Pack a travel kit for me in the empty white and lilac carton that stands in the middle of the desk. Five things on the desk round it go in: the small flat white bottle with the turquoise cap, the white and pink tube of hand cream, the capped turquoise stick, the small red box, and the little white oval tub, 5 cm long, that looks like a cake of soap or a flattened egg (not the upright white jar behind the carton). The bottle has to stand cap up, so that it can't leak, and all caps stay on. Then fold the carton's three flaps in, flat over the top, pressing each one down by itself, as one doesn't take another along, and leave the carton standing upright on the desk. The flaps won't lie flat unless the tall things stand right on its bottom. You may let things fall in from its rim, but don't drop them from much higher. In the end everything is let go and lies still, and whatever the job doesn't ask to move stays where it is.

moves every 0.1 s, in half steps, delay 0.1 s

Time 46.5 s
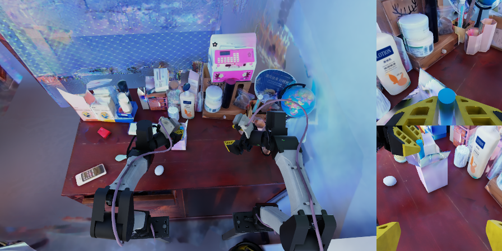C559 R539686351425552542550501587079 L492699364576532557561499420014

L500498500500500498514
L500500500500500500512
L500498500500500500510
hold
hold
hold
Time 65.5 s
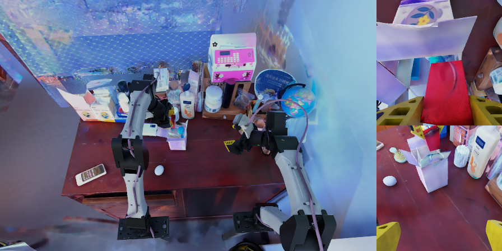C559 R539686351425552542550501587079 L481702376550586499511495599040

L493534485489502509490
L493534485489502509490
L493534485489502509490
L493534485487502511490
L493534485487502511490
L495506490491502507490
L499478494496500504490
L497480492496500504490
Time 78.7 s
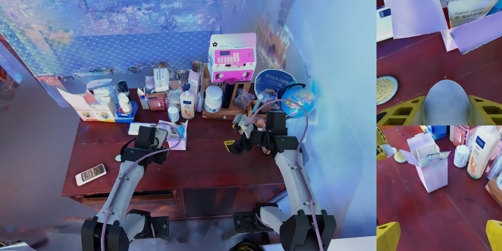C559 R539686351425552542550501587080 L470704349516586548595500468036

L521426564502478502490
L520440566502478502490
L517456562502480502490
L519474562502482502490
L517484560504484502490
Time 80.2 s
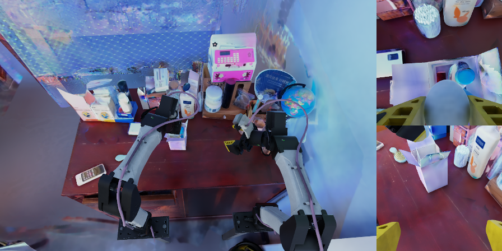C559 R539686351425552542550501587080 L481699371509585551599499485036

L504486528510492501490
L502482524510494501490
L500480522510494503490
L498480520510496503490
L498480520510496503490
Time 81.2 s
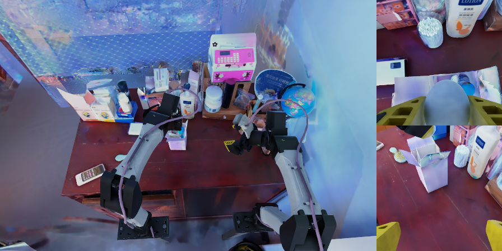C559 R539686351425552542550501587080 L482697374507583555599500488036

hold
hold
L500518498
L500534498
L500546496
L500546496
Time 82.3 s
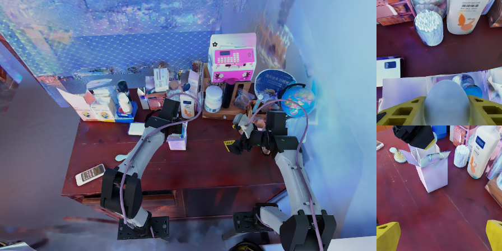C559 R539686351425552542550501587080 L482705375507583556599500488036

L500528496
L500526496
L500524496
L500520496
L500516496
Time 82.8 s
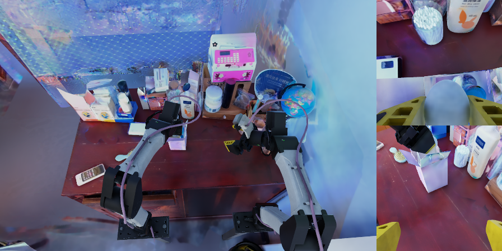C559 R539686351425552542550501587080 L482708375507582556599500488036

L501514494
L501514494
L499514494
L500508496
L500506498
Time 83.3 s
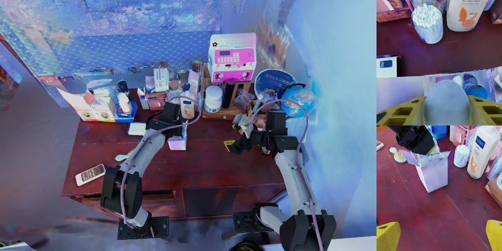C559 R539686351425552542550501587080 L482709374507583556599500488036

hold
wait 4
L500500498498500500514
L500500498498500500511
L500500498500500500509
hold
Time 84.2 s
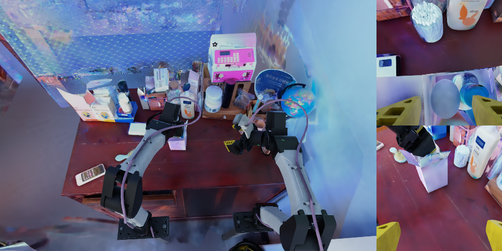C559 R539686351425552542550501587080 L482709374507583555599500488047

hold
hold
L497468486504502500500
L496438472508504499500
L497430444512504499460
L496426423516506497460
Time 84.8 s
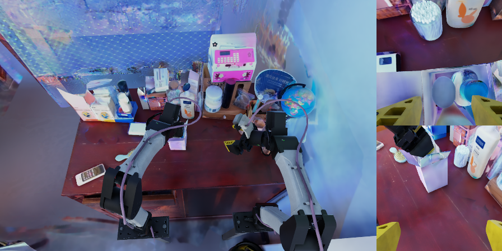C559 R539686351425552542550501587080 L482705371508582556599500486026

L496448423512506499475
L493474421508504501500
L491488419506502501500
L491494419506502501500
L492500429508500499500
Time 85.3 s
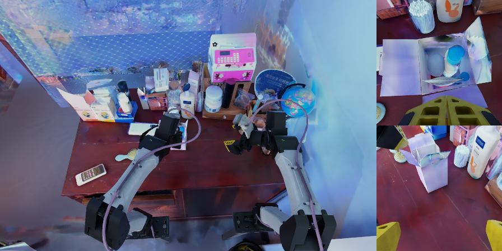C559 R539686351425552542550501587080 L483700355512578561598500480000

L495508445508498499500
L496520453506498499500
L496508474506498499500
L499504494510496497500
L499502506510496497500
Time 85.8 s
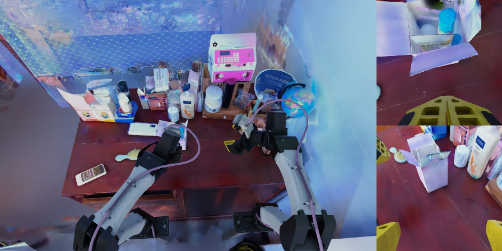C559 R539686351425552542550501587080 L483704345512578561598501479000

L501508508508496497500
L501506508508496497500
L503502510508496495500
L503504508508496497500
L501506508508496497500
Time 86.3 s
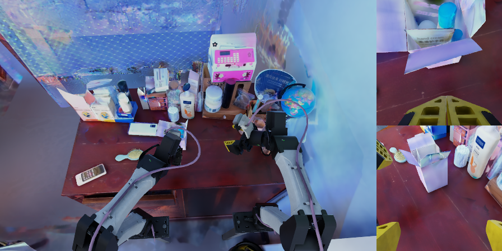C559 R539686351425552542550501587080 L483708345512578562598501479000

L501506508506498497500
L501500508506498497500
L501494510506498497500
L501492508506498497500
L499494506
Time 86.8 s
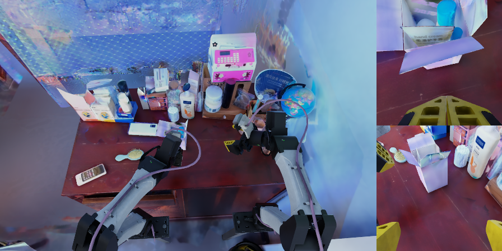C559 R539686351425552542550501587080 L483710345513577563598501479000

L497494506
L499494506
L500494504
L500496502
L498496502
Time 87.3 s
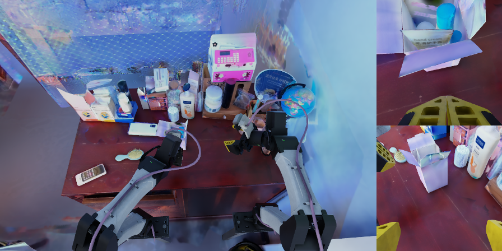C559 R539686351425552542550501587080 L484710346513576564598500479000

L498496502
L498496500
L498496500
hold
hold
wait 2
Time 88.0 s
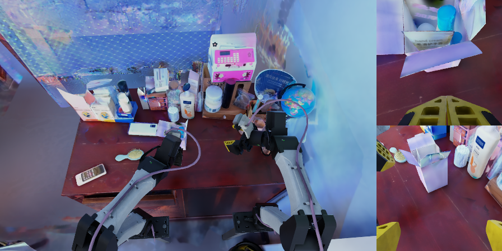C559 R539686351425552542550501587080 L484709346513575564598500480000

hold
L502498520
L504496543
L507484557
L511466565
L516458568504504496500
L514464567502504498500
L513490563
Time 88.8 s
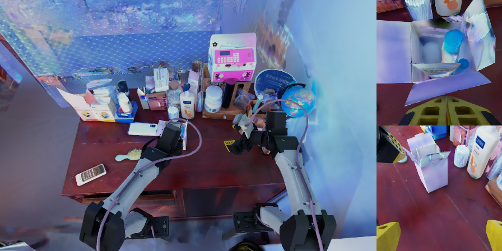C559 R539686351425552542550501587080 L484705357511575565598500483000

L511508559498506500500
L512526547500506498500
L511534541502506498500
L511526531502506498500
L508524521
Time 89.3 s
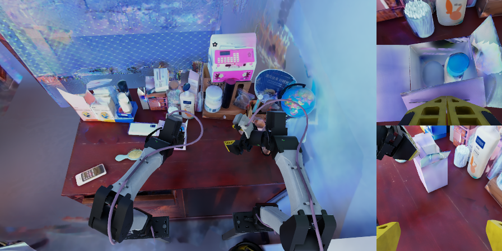C559 R539686351425552542550501587080 L485709365511575565598501482000

L505522512
L503524508
L507480507488510501500
L513434507478514504500
L543408510471518506500
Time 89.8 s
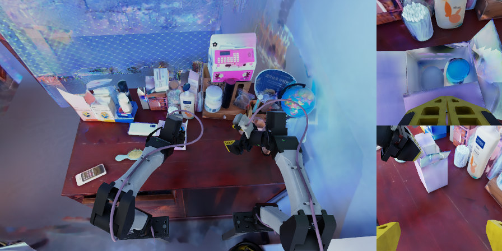C559 R539686351425552542550501587080 L486706367512577563598501481000

L568408504467520507500
L582470485459520511500
L589522471455518514500
L583546469455514514500
L550540474467508511500
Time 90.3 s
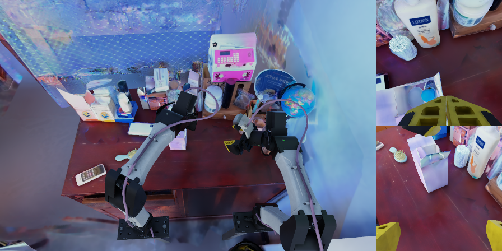C559 R539686351425552542550501587080 L502692371515584552595501470000

L540546481475504508500
L537562485480504504500
L535556493484502503500
L526572498488502503500
L516582501492502499500
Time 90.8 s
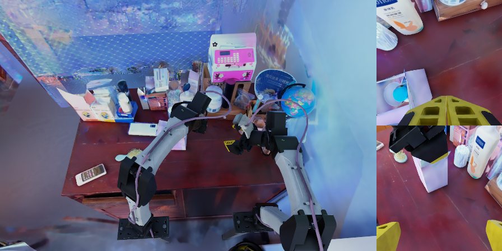C559 R539686351425552542550501587080 L509699370514589544595501467000

L508574501494500499500
L486552505
L467522513
L449502512
L431482510
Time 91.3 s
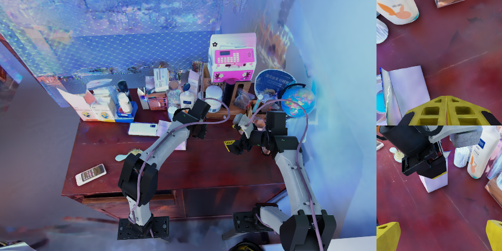C559 R539686351425552542550501587080 L503710370512591541595502469000

L431468506502506496500
L438470501500508496500
L446484495498508500500
L463508491494508499500
L473524486494508499500
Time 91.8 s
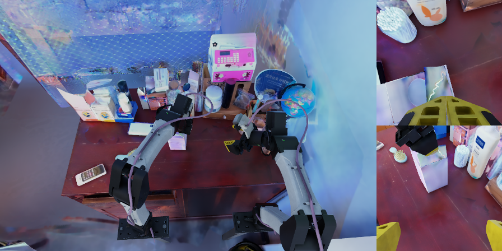C559 R539686351425552542550501587080 L491706372512589544595502470000

L481528486494508499500
L485520493496508498500
L490512497498506498500
L490508497500506496500
L494510497
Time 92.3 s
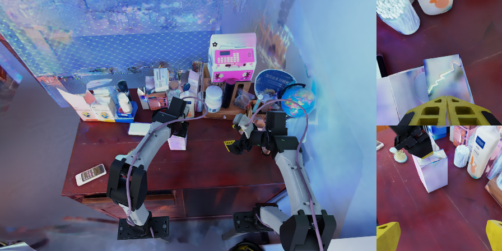C559 R539686351425552542550501587080 L488710371512590542595502469000

L494512496
L496514496
L496512496
L496512496494504499500
L496512496494502499500
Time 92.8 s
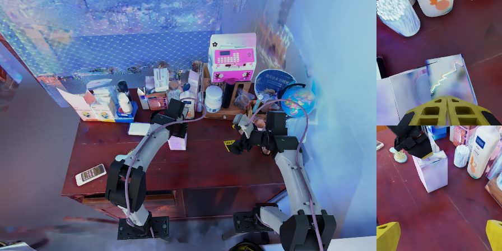C559 R539686351425552542550501587080 L488711371513589544595502468000

L497512494494502499500
L499512494494502499500
L499512494494502499500
L499512494494502499500
L499512494494502499500
L499512494
L499510494
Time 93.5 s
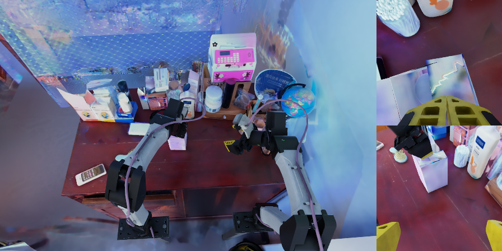C559 R539686351425552542550501587080 L488711371515589543595500467000

L499510494
L499510494
L499510494
L498510496
L498510496
L498510496
L498510496
L498510496
L498508496
L498508496
L498508496
L498508496
L498508496
L498508498
L498508496
L498508496
L498508496
L492472497500506500500
L484438497502514500500
L470420499510526495500
L461406507523536488500
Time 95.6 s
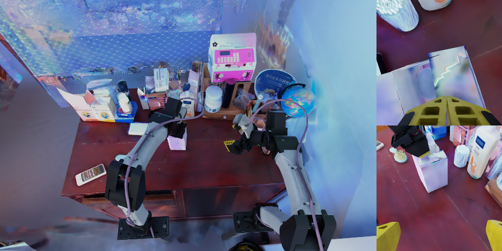C559 R539686351425552542550501587080 L485710369515592537593499463000

L456412516534544481500
L456410518542550475500
L460422517547552472500
L466432521549556470500
L468434525551556470500
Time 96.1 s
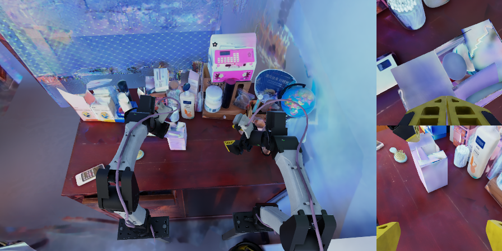C559 R539686351425552542550501587080 L470707369534587536583490445000

L470430528555558471500
L468434527555558473500
L468444525553558472500
L468448523550558474500
L468446521550558474500
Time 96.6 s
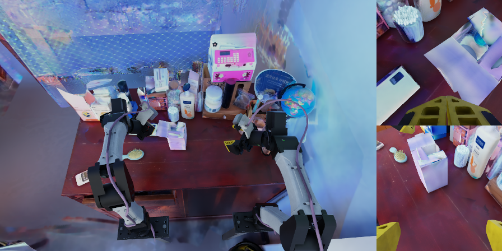C559 R539686351425552542550501587080 L458707371559572536563486424000

L485468517548558474500
L499494512544558474500
L514520505538554473500
L520532504534550475500
L516508505532536481500
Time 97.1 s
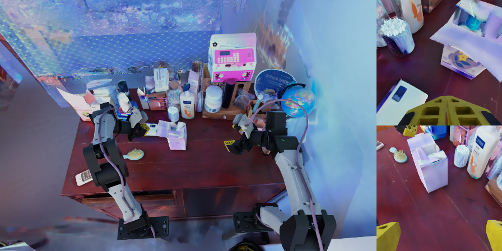C559 R539686351425552542550501587080 L455718372581555520532487406000

L536486507531526487500
L553470509529518488500
L567456510527510492500
L578450509520506496500
L561422513520502506500
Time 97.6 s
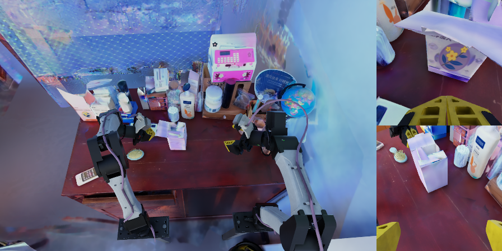C559 R539686351425552542550501587080 L462723369585551513522488403000

L540394523523500512500
L534388523521498518500
L537394519516498523500
L549402512512498525500
L558404507510498525500
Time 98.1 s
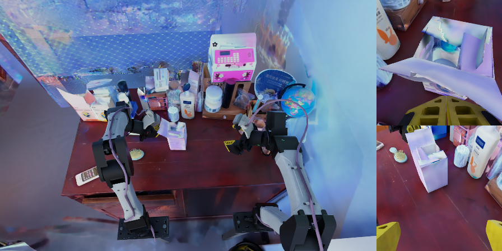C559 R539686351425552542550501587080 L471712371580558513521493402000

L562424505510498519500
L560440507511496515500
L549452508513496511500
L537468511515496507500
L525478512518496504500
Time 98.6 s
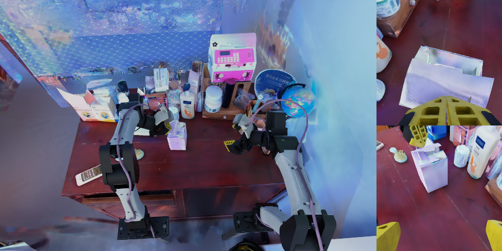C559 R539686351425552542550501587080 L481708369575566510520491403000

L519482514518496502500
L517480513520498502500
L521484512518498502500
L521488512516500501500
L523494512516502503500
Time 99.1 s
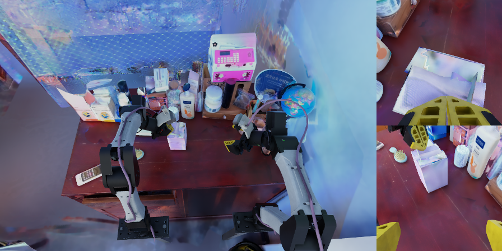C559 R539686351425552542550501587080 L482709369575565513523492403000

L523500510514502503500
L521504508512502505500
L519504508512502505500
L518504506509502507500
L516504505509502507500
